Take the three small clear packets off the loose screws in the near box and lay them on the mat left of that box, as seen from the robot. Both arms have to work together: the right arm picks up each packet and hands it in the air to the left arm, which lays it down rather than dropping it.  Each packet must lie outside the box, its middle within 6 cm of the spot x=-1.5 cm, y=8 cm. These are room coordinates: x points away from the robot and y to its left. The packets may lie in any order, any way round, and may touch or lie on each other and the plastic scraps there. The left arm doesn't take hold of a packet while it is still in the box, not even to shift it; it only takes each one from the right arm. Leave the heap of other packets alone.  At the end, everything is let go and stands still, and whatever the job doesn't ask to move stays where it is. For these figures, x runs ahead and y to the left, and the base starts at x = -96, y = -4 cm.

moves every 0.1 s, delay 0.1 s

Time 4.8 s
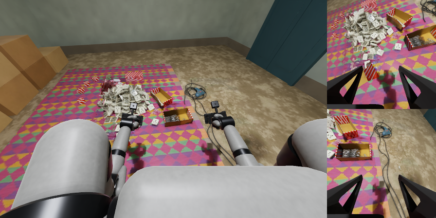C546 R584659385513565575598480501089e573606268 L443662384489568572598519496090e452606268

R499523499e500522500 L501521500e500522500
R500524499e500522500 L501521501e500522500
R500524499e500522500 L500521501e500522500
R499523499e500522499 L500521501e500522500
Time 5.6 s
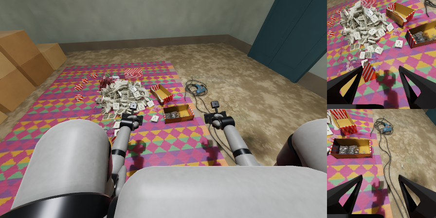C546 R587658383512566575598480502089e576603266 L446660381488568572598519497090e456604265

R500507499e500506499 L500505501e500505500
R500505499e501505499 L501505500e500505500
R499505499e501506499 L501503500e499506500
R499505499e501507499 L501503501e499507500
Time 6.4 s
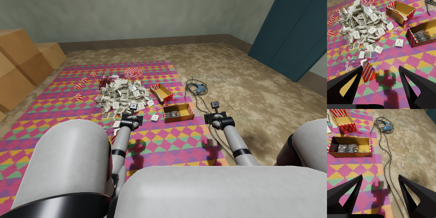C546 R586657381512566574598479502089e575604264 L445660380488568572598520497090e455604264

R499505499e501507499 L500504500e499506500
R499506499e501507499 L500504501e500506500
R499505499e500505499 L501503501e500505500
R500505498e500505499 L501504500e499505500
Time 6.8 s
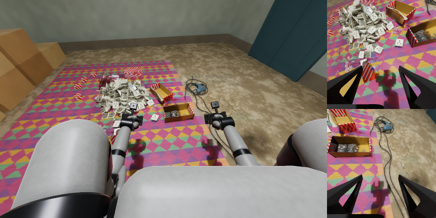C546 R586657381512566575598479502089e575604264 L445660380488568572598520497090e455604264

R499505499e501506499 L500505500e499506500
R499504499e501506499 L500503501e499506500
R500505499e501504499 Le499504500
R499503499e500502500 Le500502500
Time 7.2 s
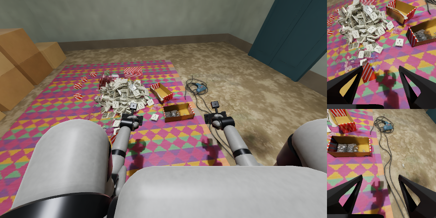C546 R589655384513565575598479502089e578602267 L448658383489568572598520497090e458602267

R499503498e500501500 Le500501500
R499503498e500501499 Le500501500
R499503498
R499502499
hold
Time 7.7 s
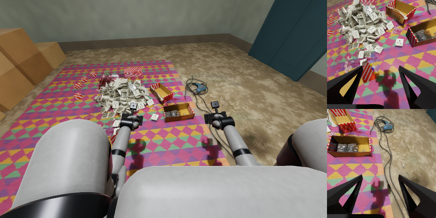C546 R589655384513566574598480501089e578602267 L449658383489568572598520497090e458602268

hold
B505500499
B510501499
B515501500
B518501500
B519502500
B519502500
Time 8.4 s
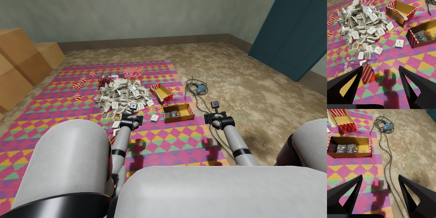C546 R586658386512566574598480502089e575605269 L446661385489568572598520497090e455605269

B519502500
B519502500
B519502500
B519503500
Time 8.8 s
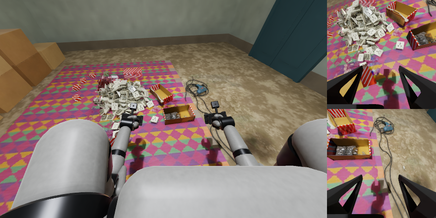C545 R589658383513566574598480500089e577604266 L448660383490568573598520496090e456605267

B519503500
B520503500
B520502500
B520502500
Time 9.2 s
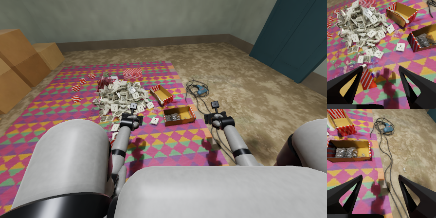C546 R589658386512566574598480502089e578604269 L449660385489568572598520497090e458604269

B519502500
B519502500
B519502500
B519502500
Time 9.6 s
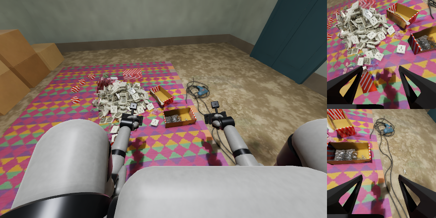C545 R584655387513566574598480501089e572602270 L444658387489568572598520496090e452602271

B519503500
B519503500
B519503500
B519502500
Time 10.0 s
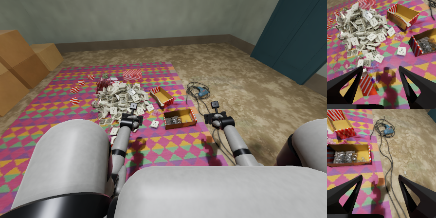C546 R585657386512566574598480502089e574604269 L444660384489568572598520497090e454604268

B519502500
B519502500
B519502500
B519502500
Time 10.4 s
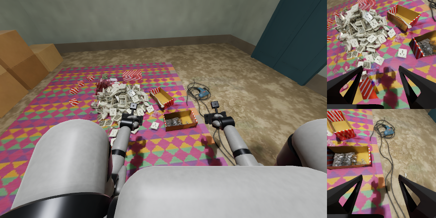C546 R589659383512566574598480502089e578606266 L448662381489568572598520497090e458606265

B519502500
B519503500
B520503500
B520503500
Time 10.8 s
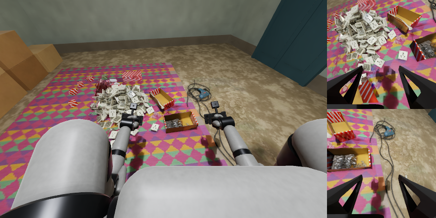C546 R586656385512566574598480502089e576602268 L445658383488568572598520497090e455602267

B520502500
B519502500
B519502500
B519502500
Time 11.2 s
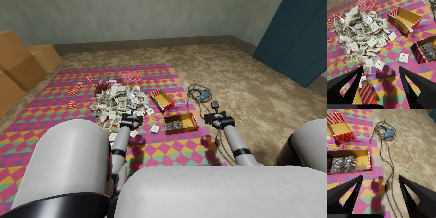C544 R587650388513566574598480501089e575597271 L446653388489568572598520496090e455597272

B519502500
B519502500
B519503500
B519503500
